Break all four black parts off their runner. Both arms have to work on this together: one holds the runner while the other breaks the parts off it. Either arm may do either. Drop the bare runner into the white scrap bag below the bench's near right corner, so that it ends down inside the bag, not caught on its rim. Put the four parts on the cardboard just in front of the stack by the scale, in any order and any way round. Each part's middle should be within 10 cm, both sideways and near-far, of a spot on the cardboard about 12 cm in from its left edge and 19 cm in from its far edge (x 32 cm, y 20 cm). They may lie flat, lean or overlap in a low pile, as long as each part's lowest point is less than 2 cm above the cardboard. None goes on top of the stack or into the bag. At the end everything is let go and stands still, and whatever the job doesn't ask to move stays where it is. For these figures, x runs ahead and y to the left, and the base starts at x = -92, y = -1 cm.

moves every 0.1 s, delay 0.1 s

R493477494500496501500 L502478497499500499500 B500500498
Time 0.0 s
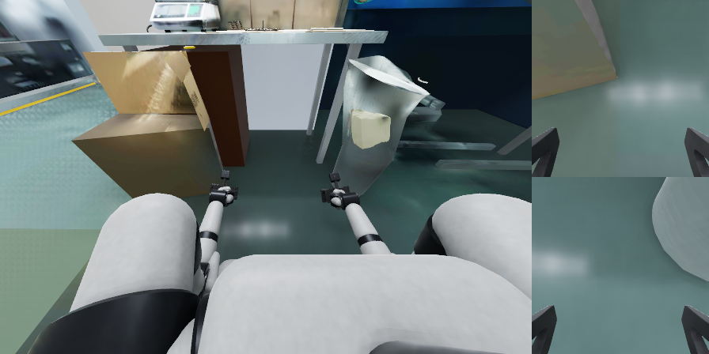C545 R589662380515568571598479499089e576605264 L443660383486568572598520500089e455605267

R487455489499493501500 L503453496498500499500
R485446486499491501500 L503441497499500499500
R485449485499491501500 L502441497499500499500
R485453482498492502500 L500443495498500499500
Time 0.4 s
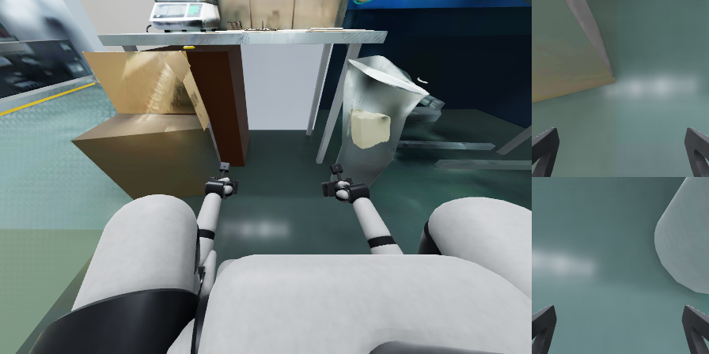C545 R582640376505568573598481510089e581605259 L446641380488571569598518499089e452605266

R487452483498492501500 L500441496499500499500
R486448485499491501500 L501441497499500498500e498493514
R486448486498491501500 L502441497
R486446487499492501500 L504440497499500498500
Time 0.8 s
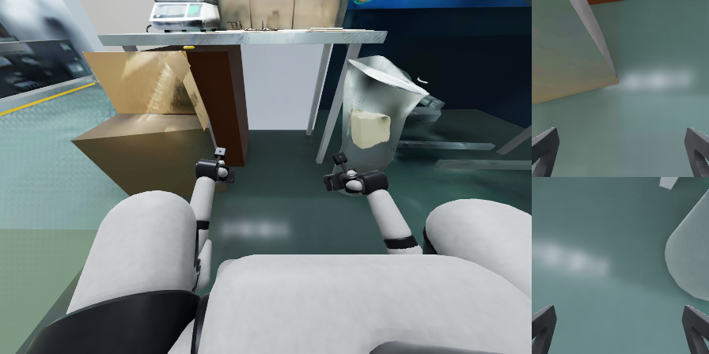C545 R575620369495570571596484522089e588602258 L446620377489574566599517498089e450601271

R485444488500492501500 L505440497
R485445487499491501500 L505439498500501497500
R485445487499491501500 L499441497503503499500
R492465493499495500500 L495461498501501501500
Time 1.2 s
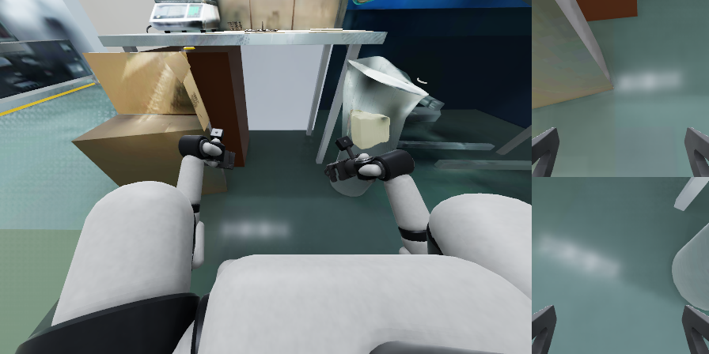C545 R568598363483571569593488535089e595593260 L450596375494574566599512496089e447592275

R502483499 L497480497496497501500
R496476493498497500500 L501471497500501499500
R496479492498497500500 L504475496499501499500
R501482499 L504481497496498500500
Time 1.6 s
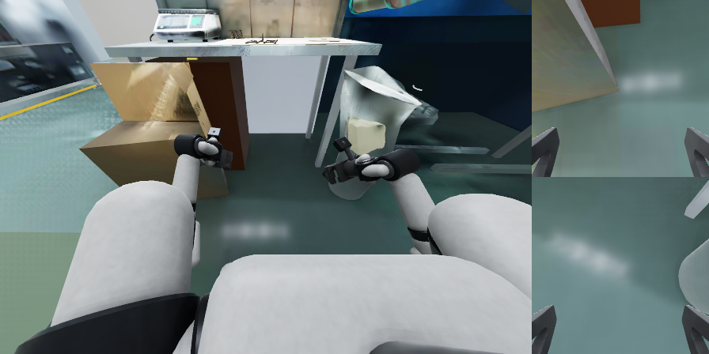C545 R568600361480570568591488539089e600592259 L451599375493575566599513496089e447593276

R497471494500498500500e512459495 L501469497499501499500
R496479491497498500500e513458494 L503474496498501499500
R501483499 L499482497496497501500
R498472495499497499500 L500469497500500500500
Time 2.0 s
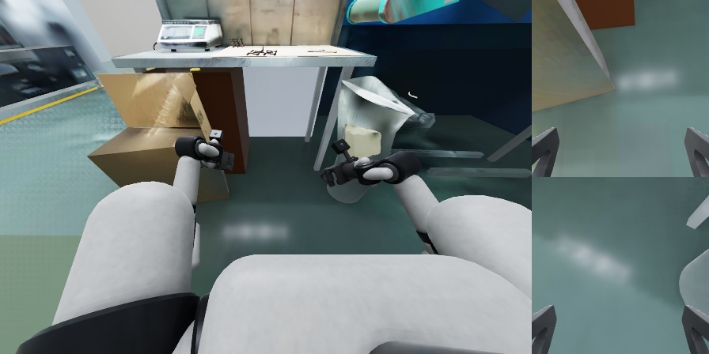C545 R568602357478569569590488542089e606589254 L453602370492576565599513497089e450593271

R497477493498497500500 L505473496499501499500
R498483498 L501482497497498500500
R495472494499496500500 L500470497499500499500
R496479491497497500500e511458495 L504473496497500499500
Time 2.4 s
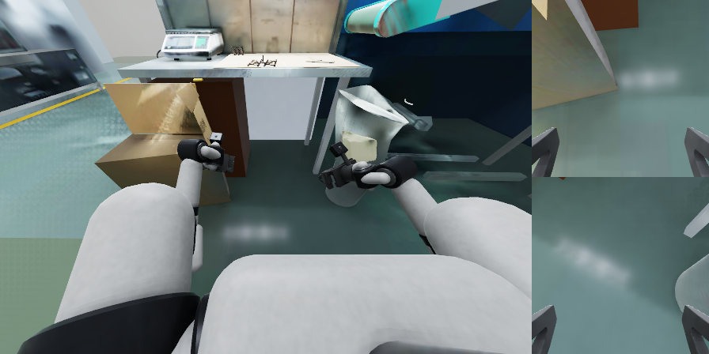C545 R565608356473571565588491547089e609589254 L454607371495578563599510496089e450596272

R494460493500495500500 L501462497501502500500
R496473494499497500500 L500469497500500500500
R502484499 L501480497496497500500
R496472495500497499500 L499471496499500500500
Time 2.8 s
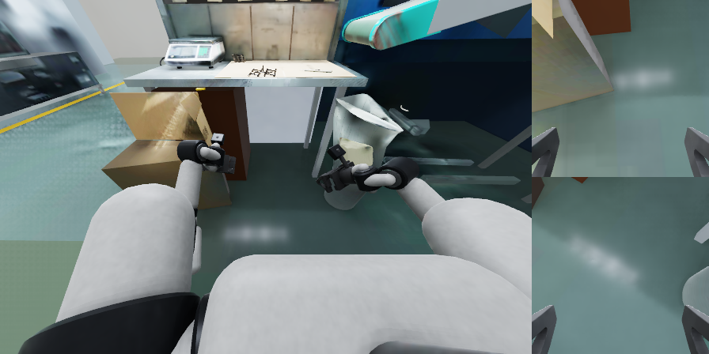C545 R557604356470569565586490550089e608580254 L449604371494578563599510496089e445594272

R497477492498497500500 L503473496499501499500
R500483499 L501480497496498501500
R496472495499497499500 L500469498500500500500
R496477492498497500500 L504474496499500499500
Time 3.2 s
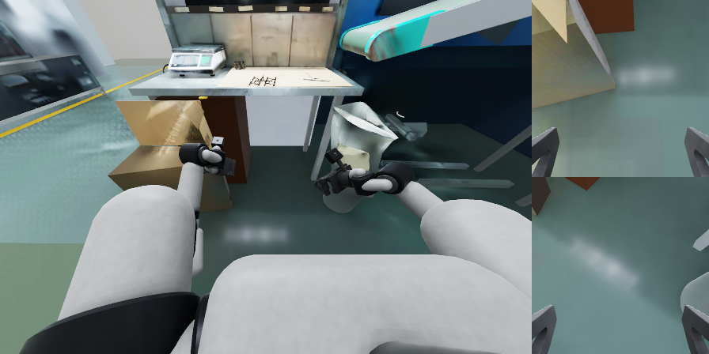C545 R557610353467571562584493553089e612579253 L452609371496579561599509495089e447597272

R499482498 L502481497497498500500
R497472495499497500500 L500470497499500499500
R496478491497496500500 L504472496497500499500
R493460493500495500500 L501461497501502499500
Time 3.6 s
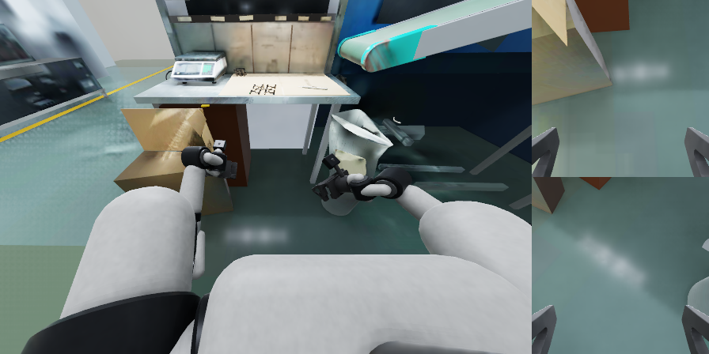C545 R555613349463570561581492558089e616576251 L453613367497580560600508495089e449599269

R495472494499497500500 L499470497499500500500
R504483500500499497500 L499479497496497501500
R497472495500497499500 L499469497500500500500
R495475494499497501500 L504474496498501499500
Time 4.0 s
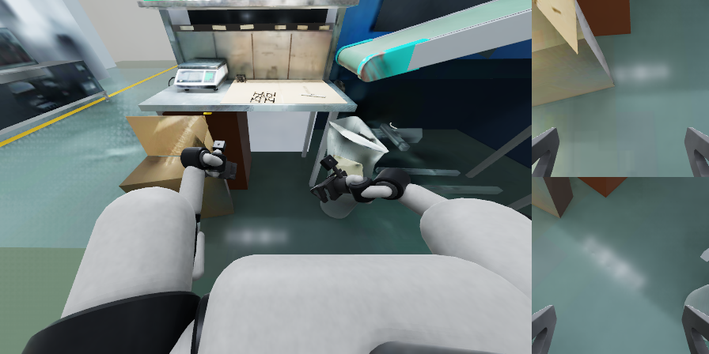C545 R552612349460571559579494561089e618567255 L453612370498581559600507494089e448597272

R499482499e498472498 L502481497496498501500
R496473494499497500500 L500469497500500500500
R494476492498497501500 L505473496499501498500
R498482499 L501481498496498500500
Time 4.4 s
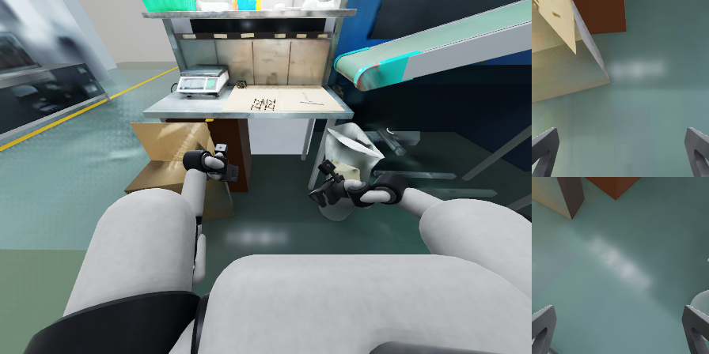C546 R549614344458570558577493563089e617567250 L455615366500581558599506491089e447599269

R496473495499497500500 L499469497499500500500
R494475493498497502500 L503472496497500500500
R490459492500494501500 L502461497501502499500
R497473495499497500500 L500469497499500500500
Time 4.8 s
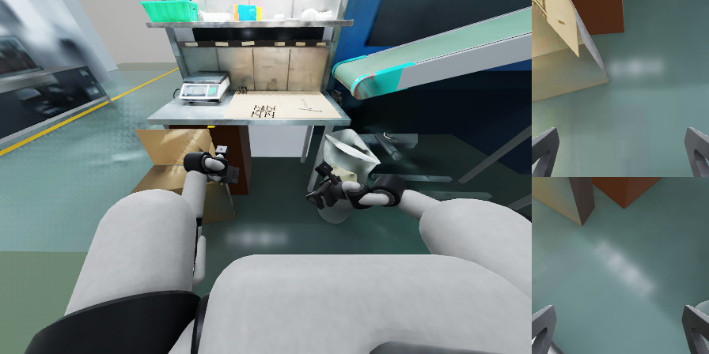C545 R545617342452570553572497569089e619565253 L454617364500582557600505494089e449600267

R502482501 L500480497496497501500
R497470497500497500500 L500470496499500500500
R494475492498497501500 L505474496498501498500
R497482498 L501480498496498501500
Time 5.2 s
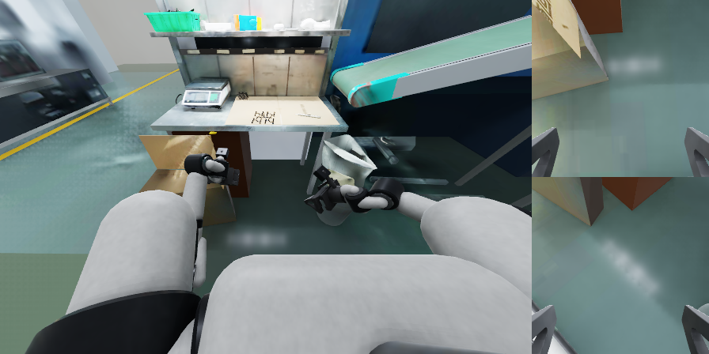C545 R544616344450570552570496572089e620562256 L455617366501583556600504493089e449599269

R496472496500497500500e501458504 L500468498500500500500
R494475493499497501500e502458504 L505472497499501499500
R501480502 L501480498497498500500
R498471498500497500500 L499470497499500500500
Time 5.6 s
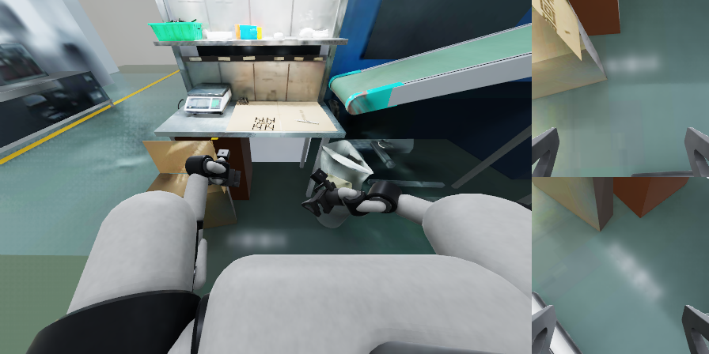C545 R542621342450569552568494573089e618561255 L454621365499584554600505494089e448600268

R493475492498497501500 L505472495497500499500
R489460491500494501500e503452506 L502461496501502499500
R495473494499497500500e501457506 L501470497499500499500
R502482501 L501480498496498501500
